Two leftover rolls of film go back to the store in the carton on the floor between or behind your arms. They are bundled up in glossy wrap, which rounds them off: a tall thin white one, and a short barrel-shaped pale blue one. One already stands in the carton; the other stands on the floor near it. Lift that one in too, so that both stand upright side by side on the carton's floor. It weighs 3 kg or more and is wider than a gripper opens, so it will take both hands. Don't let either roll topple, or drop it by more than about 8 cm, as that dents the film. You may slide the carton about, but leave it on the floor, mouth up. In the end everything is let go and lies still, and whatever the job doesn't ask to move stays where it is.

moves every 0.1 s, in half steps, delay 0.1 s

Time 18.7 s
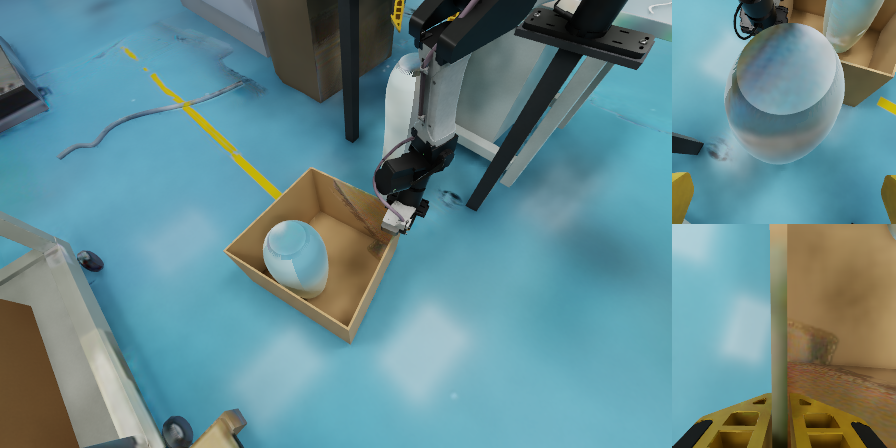C561 R529667340485595472410499543005 L543589423485573434402499521094

R612500617538474479496
R614500618541472479497
R605500602536476480497
R604500605538474479496
R607500608539472480497
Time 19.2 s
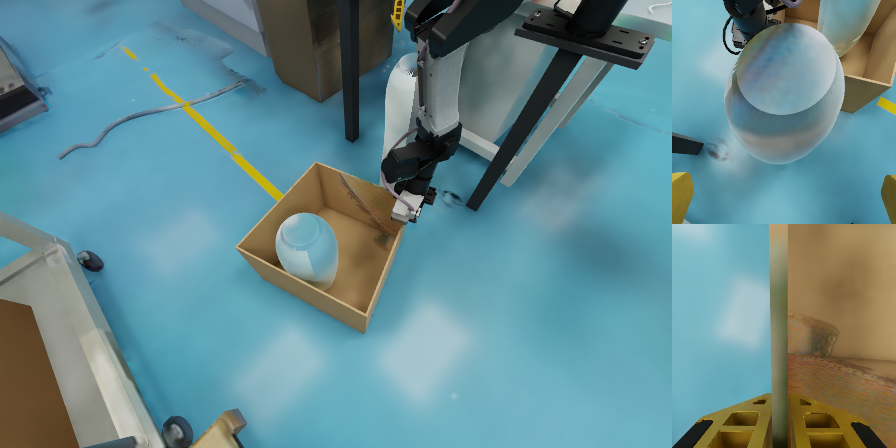C561 R535667348489596476407499538005 L543589423485573434402499521094

R603498601538474482496
R602498594536476480496
R602498596539476480496
R602498599539474480496
R606498604539474480496
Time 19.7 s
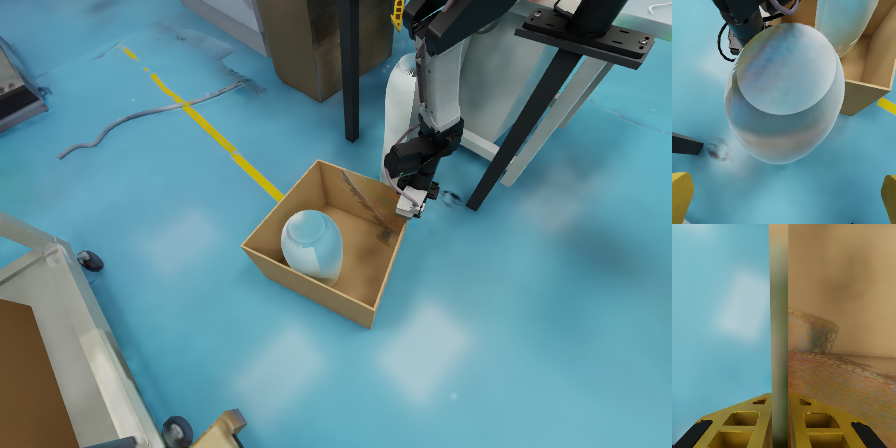C561 R538667352490597478406498535005 L543589423485573434402499521094

R605498599539474480496
R603498595539474480496
R602498594539474480496
R603498598540474482496
R605498599542474481496
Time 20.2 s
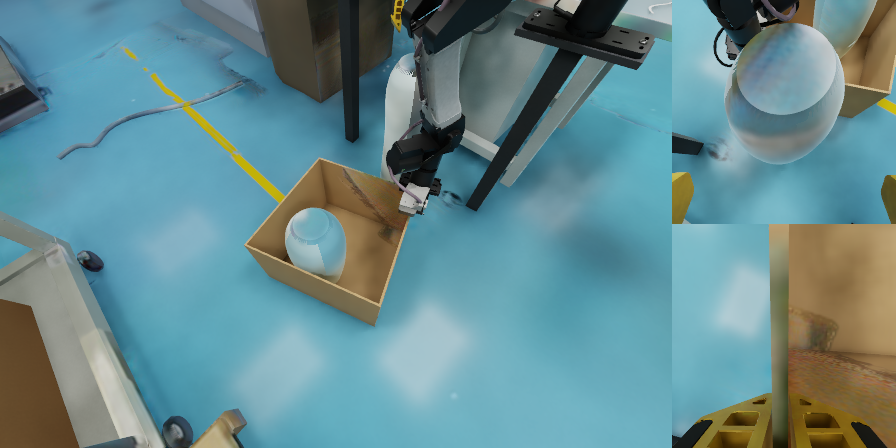C561 R540667355491597479406498533005 L543589423485573434402499521094

R605498599542474481496
R602498596542474481496
R599498593540474482496
R598498592539474480496
R598498592539474480496
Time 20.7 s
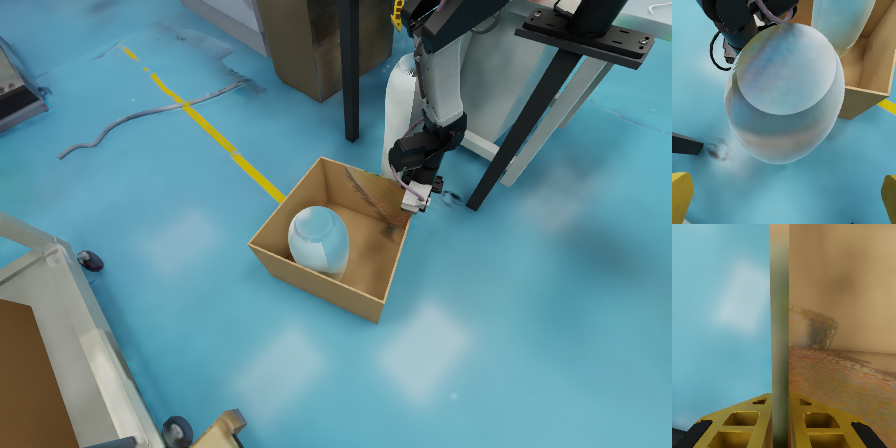C561 R541667357491598480405498532005 L543589423485573434402499521094

R598498589539474480496
R598498589539474480496
R598498589539476480496
R597498588539476480496
R597498588539476480496
R597498588539476480496
R597498588539476480496
R597498588539476480496
R597498588539476480496
R597498588539476480496
R597498588539476480496
R500500500500500500496
hold
R504500504
R512502508
R537508523508500488496
R563514540511500479496
R581518550514500474496
R603522563518500470496
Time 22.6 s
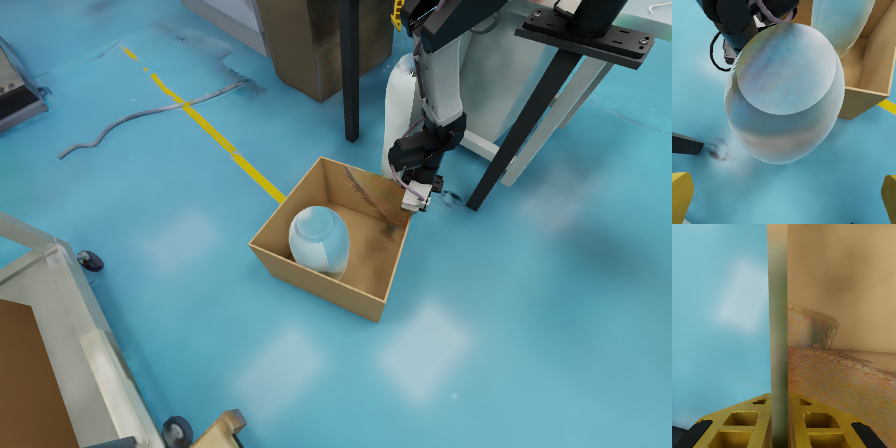C561 R541667357492598481405499532005 L543589423485573434402499521094

R627524573523500466496
R627524573523500466496
R626524572523500466496
R626524572523500466496
R624524573523500466496
R624524573523500466496
R626524572523500466496
R626524572523500466496
R624524573523500466496
R624524573523500466496
R626524572523500466496
R626524572523500466496
R626524572523500466496
R624524573523500466496
R500500500500500500496
hold
R507502505
R512502510
R538502530508502488496
R565500547514502479496
R575498556515502475496
R592496565518502472496
R610494578524502467496
R622496589527500464496
R621496587527500464496
R621496585528500466496
R620496580527502467496
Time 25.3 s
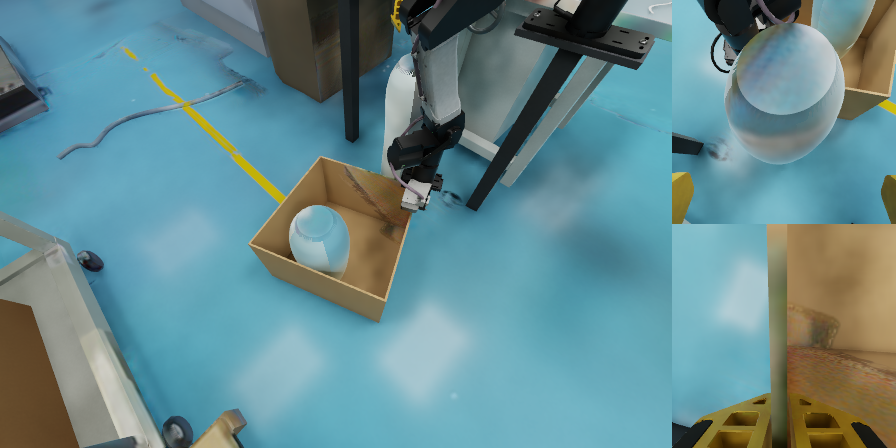C561 R541667358493598480405499531005 L543589423485573434402499521094

R620498580527502467496
R621496579527502467496
R621496579527502467496
R621496579527502467496
R621496579527502467496
R621496579527502467496
R621498579527502467496
R632498588531502463496
R632498588531502463496
R632498588531502463496
R631498586530502464496
R631498586530502464496
R631498586531502463496
R631498586531502463496
R631498586530502464496
R631498586530502464496
R632498585530502464496
R632498585530502464496
R632498585530502464496
R632498585530502464496
R632498585530502464496
R500500500500500500496
hold
R505500506
R512502510
R544500530509502486496
R574500551514504477496
R589496562517506474496
R612494571520506468496
R636490601533502462496
R657486630544496457496
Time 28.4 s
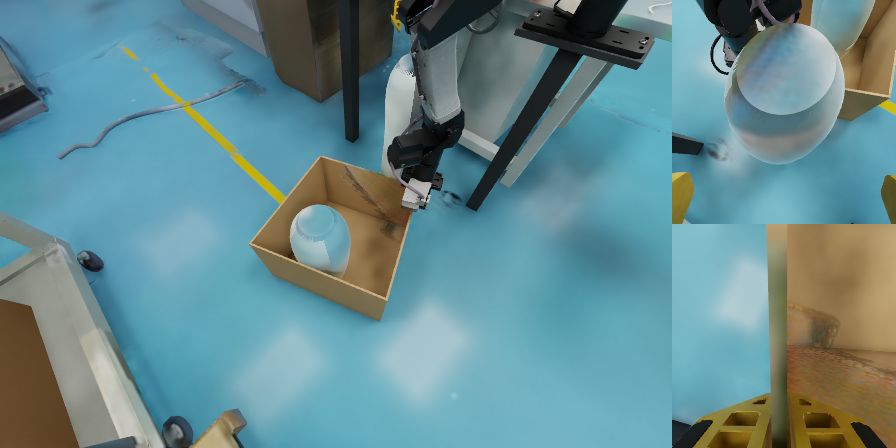C561 R541667359493598481405499531005 L543589423485573434402499521094

R673482650554492453496
R687478662564488449497
R670482638556492454497
R647486607544496462496
R606492571529498473496
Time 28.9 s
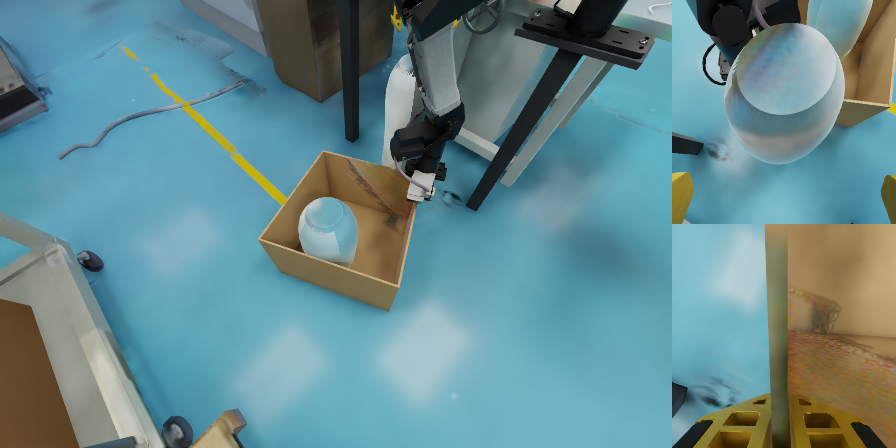C561 R545666368497600491403500526005 L543589423485573434402499521094

R573498547521498481496
R548500529515498486496
R523502514509498492496
R521502514509498492540
R519502512507498493540
R518494511506498495540
R515486505502498496540
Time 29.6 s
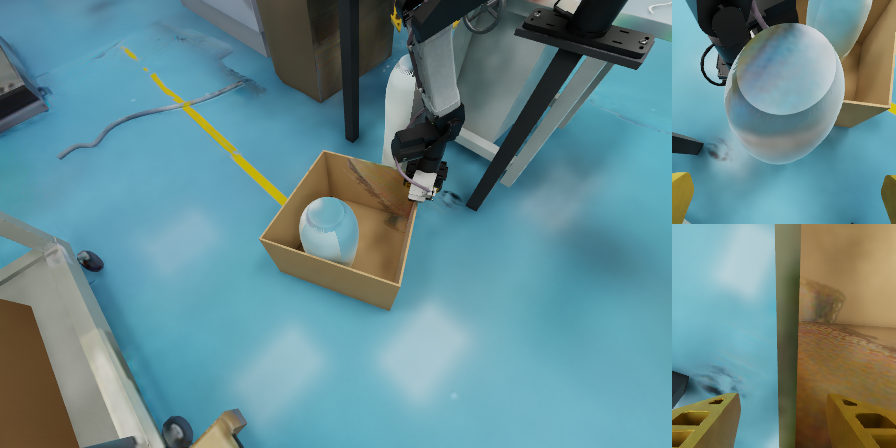C561 R547667370499600495403500526048 L543589423485573434402499521094

R510466502502498496540
R510448502502498496521
R503420500504496499506
R486402494507494505500
R483388494524484505500
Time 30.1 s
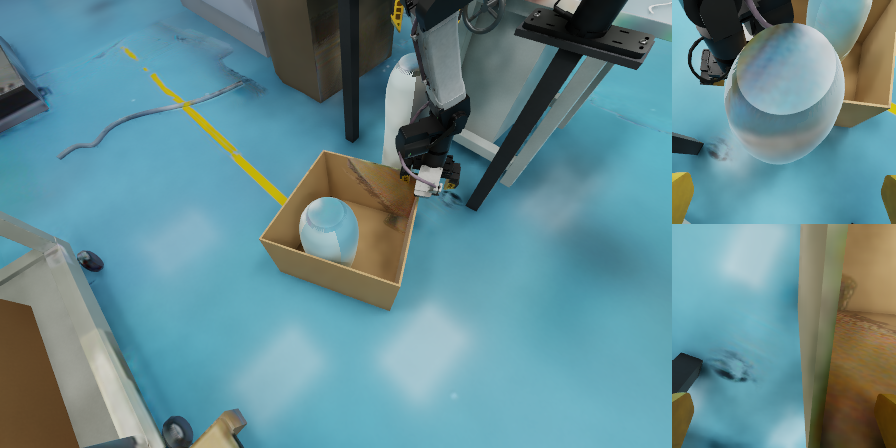C561 R550661371502600498403503524094 L543589423485573434402499521094

R487382498538478506500
R488384505552472509500
R485386514560470513500
R484390521565468514500
R479392525566468516500
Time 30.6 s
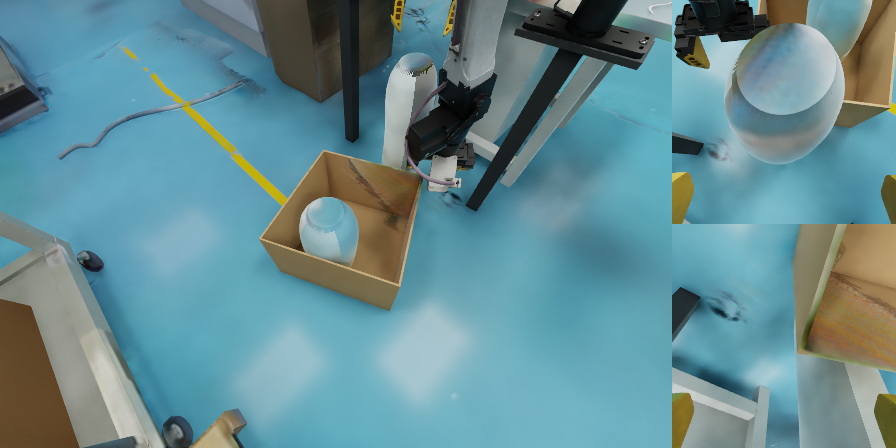C561 R552641370502596527400501505094 L543589423485573434402499521094

R473394527566468518500
R462394521563466521500
R458394522561466522500
R458394525558464522500
R456398526553466522500
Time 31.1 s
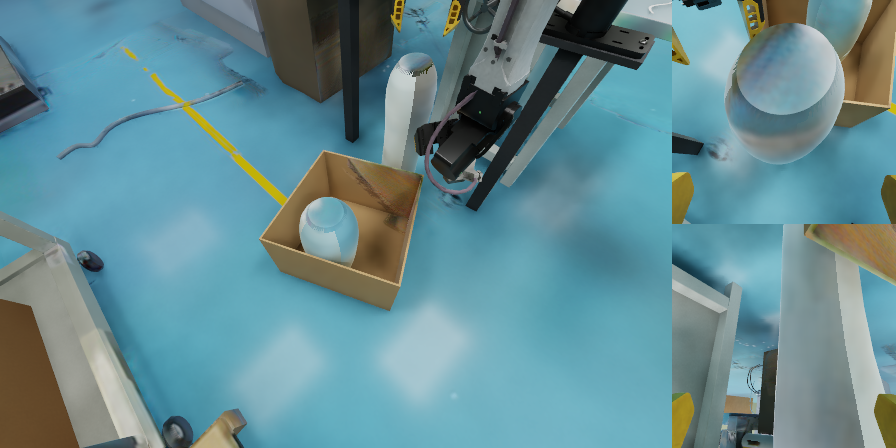C561 R553624375490574566402504480094 L543589423485573434402499521094

R456402526549468521500
R458412522540474517500
R461422517535476517500
R469442507521482514500
R475460499511488512500
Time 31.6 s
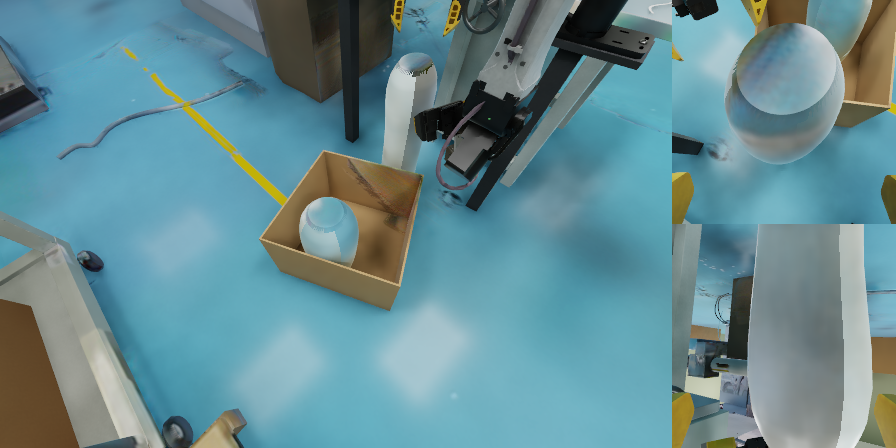C561 R549611381474551582407508465094 L543589423485573434402499521094

R482470498504494507500
R486474497503496506500
R489476497
R492476497
R492480497
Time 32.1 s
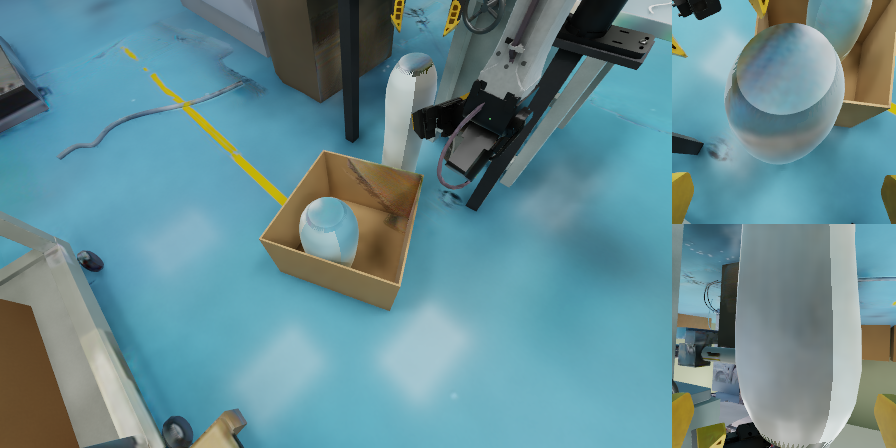C561 R547608381470547583408507462094 L543589423485573434402499521094

R496488498
R501494501
R504498504
R504500504
R504500504
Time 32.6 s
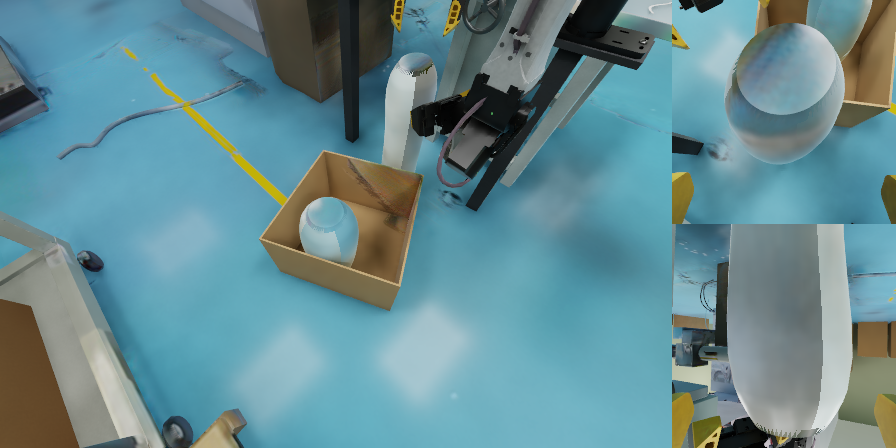C561 R546606380468547583408505462094 L543589423485573434402499521094

hold
hold
hold
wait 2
R497496500 L505500493497498500500
R494494500500502500500 L508500488494496500500
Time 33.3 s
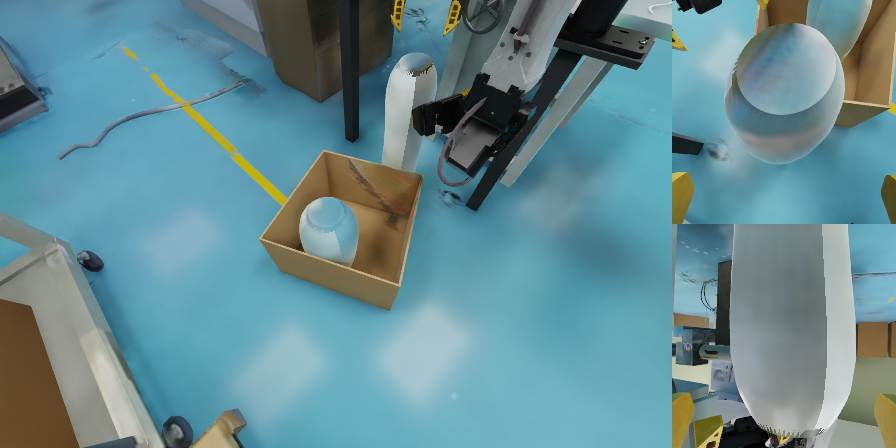C561 R546606381468546583408506462094 L543589422485573433402499521094

R494504505 L503526489490494504500
R495518513501500501500 L493554493486494508500
R494530517501498501500 L477578499487492515500
R499538528504496496500 L469584499485492519500
R506534533510496491500 L473560500489492518500
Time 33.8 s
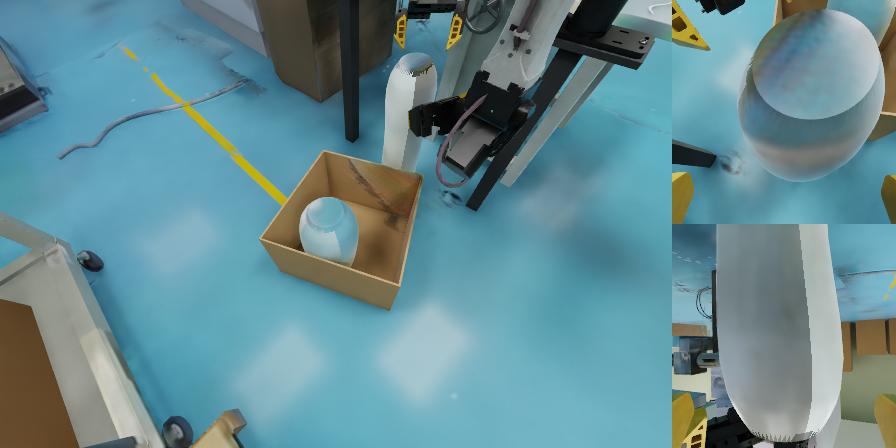C561 R543608380465548580408498461094 L545598419490567426402506518094

R511538539513496488500 L472560502488490519500
R510544540512496489500 L479558495482490513500
R508538536510496488500 L476550500489492518500
R508532536512496486500 L473546503489494521500
R510532537512496486500 L487534495484494512500
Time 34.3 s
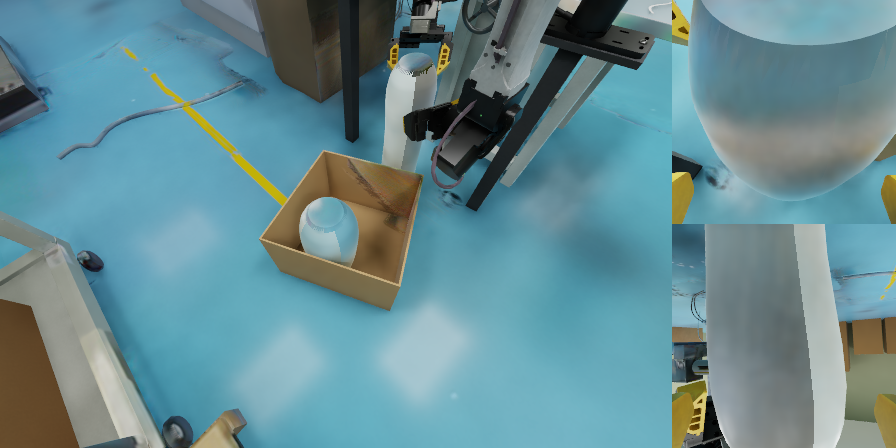C561 R542614383463548580409498459094 L543612418493559419401504512094

R510532537512496489500 L486534499488496514500
R511528539513496488500 L490530498487496515500
R510526537512494486500 L500520492483496508500
R513522535512496486500 L499518496486496508500
R514520536513496485500 L497512497488498511500
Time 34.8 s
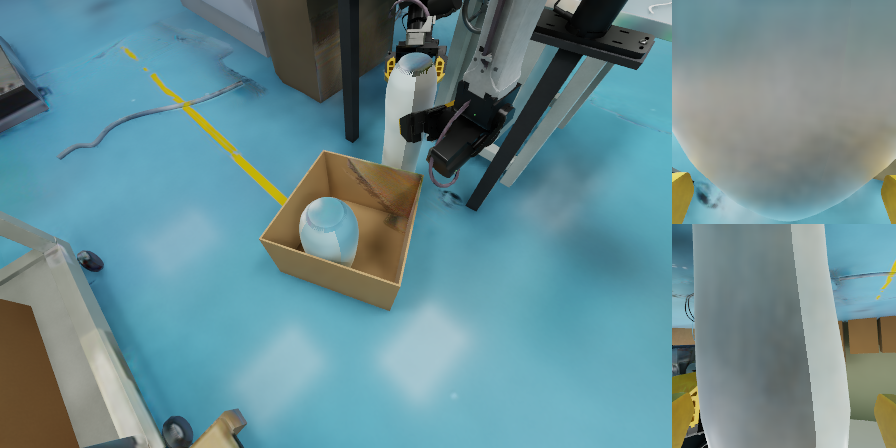C561 R541617386462547579409497458094 L541618417493551414400502510094

R513520535512498486500 L500510494487500509500
R513518532510498488500 L503504494487500507500
R513514532512498489500 L500502494490502507500
R511514533512498489500 L500498492490504507500
R511514533512500489500 L503496489490504504500
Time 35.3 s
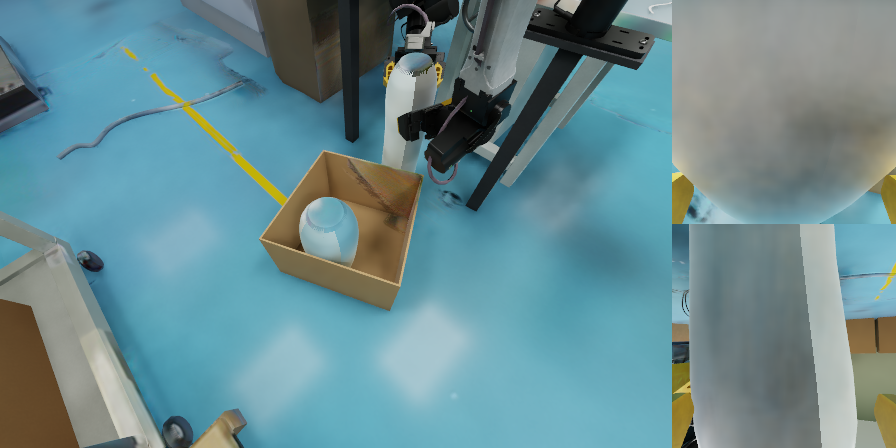C561 R540618389461546580410499457094 L541620415491546412401499510094

R513512532510500488500 L500498492491502502500
R516514526509500489500 L500498494494500503500
R517514522509500489500 L500498497496500504500
R516514518507500490500
R516514518507500490500 L502498496
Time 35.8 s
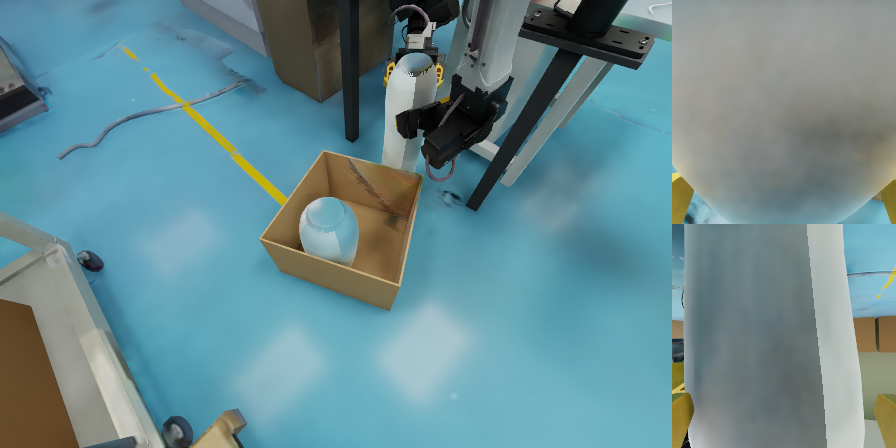C561 R539618391461545580410500457094 L541620415490543410401499510094

R516514518507500490500 L502498496
R514512515506500492500
R507506507
R503502503
hold
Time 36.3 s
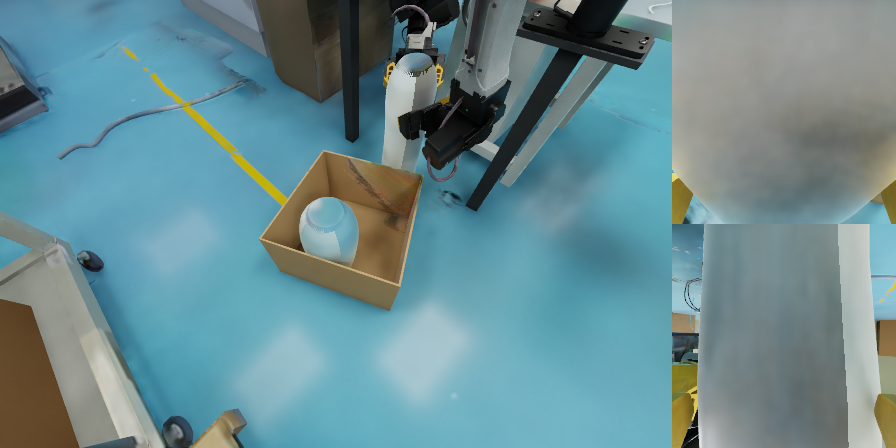C561 R541620393463544582410506457094 L541620414489542410401497511094

hold
R497502500498500504500 L500496500
R496504498495500507500 L500494500
R508498520504502502500 L515484484493502493500
R524492543513506496500 L528472469489504485500
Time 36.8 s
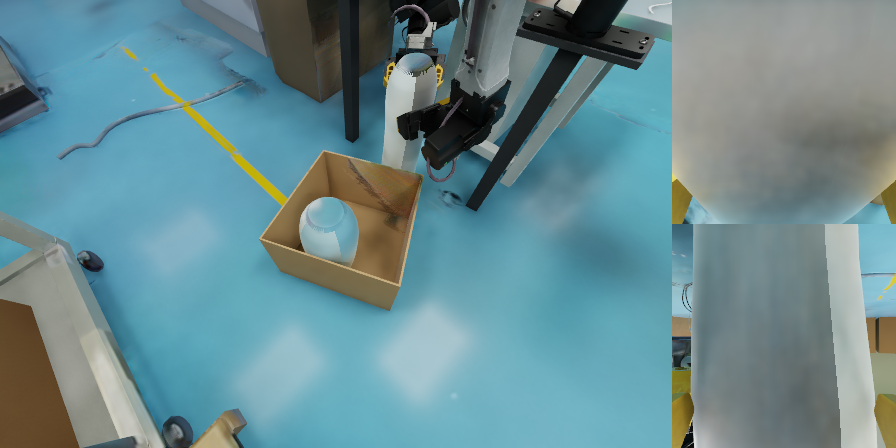C561 R540620393462544581410502457094 L541620414489542410401497511094

R531478561521508497500 L536452453481508482500
R536464578528512498500 L548432437473512476500
R537450588537514502500 L553410424466518472500
R538434598545516505500 L558390412457524468500
R535422601548514511493 L558376409453526467493
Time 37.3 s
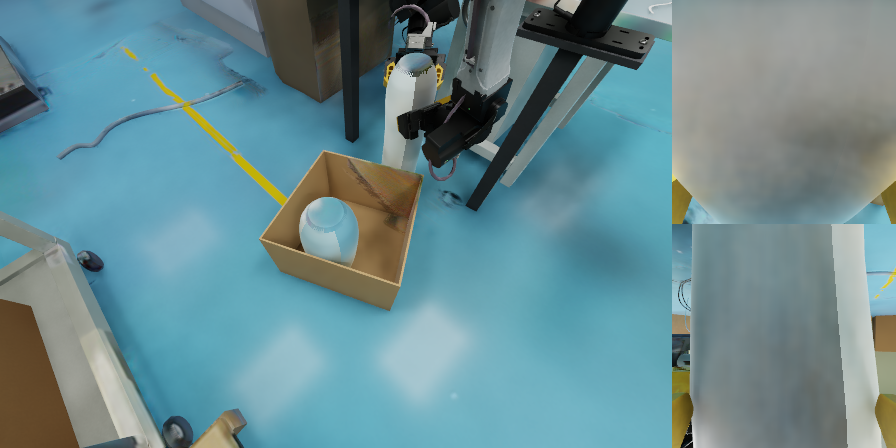C561 R540620394460543581411503455094 L541620414488541410401498512094

R531410602552514515493 L558362403452528465493
R529398603550516516500 L557346402453528467500
R528386605550518516500 L555330400456528467500
R500500500500500500500 L500500500500500500500
R500500500500500500500 L500500500500500500500
